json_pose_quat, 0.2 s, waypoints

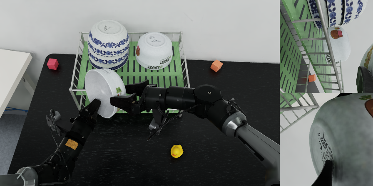R 305 29 325, 23 94 -26, -78 34 52, 75. L 318 114 248, 94 -34 -8, 0 -23 97, 11. Camera -12 -17 859, 52 0 -85, 1 -100 1
{"right": {"position": [0.305, 0.029, 0.325], "rotation": [0.353, -0.293, 0.737, 0.496], "gripper": 0.075}, "left": {"position": [0.318, 0.114, 0.248], "rotation": [0.509, 0.644, 0.356, 0.447], "gripper": 0.011}}

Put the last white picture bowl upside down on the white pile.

{"right": {"position": [0.304, 0.029, 0.326], "rotation": [0.353, -0.296, 0.735, 0.497], "gripper": 0.050}, "left": {"position": [0.318, 0.114, 0.247], "rotation": [0.507, 0.646, 0.354, 0.448], "gripper": 0.025}}
